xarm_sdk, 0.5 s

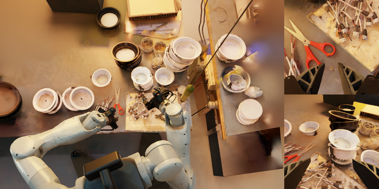R 351 -303 166, 77 22 -60, 27 -96 0, 80. L 338 -79 44, 16 -44 -88, -94 -34 0, 25. Camera 5 -115 1377, 28 -12 -95, -39 -92 0
right.set_servo_cartesian([351.3, -303.1, 165.6, 179.6, -53.2, 16.2])
right.set_gripper_position(850)
left.set_servo_cartesian([338.4, -78.9, 44.4, 179.9, -28.2, -69.8])
left.set_gripper_position(269)

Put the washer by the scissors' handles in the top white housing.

left.set_servo_cartesian([336.3, -77.0, 40.5, 180.2, -28.0, -70.2])
left.set_gripper_position(183)
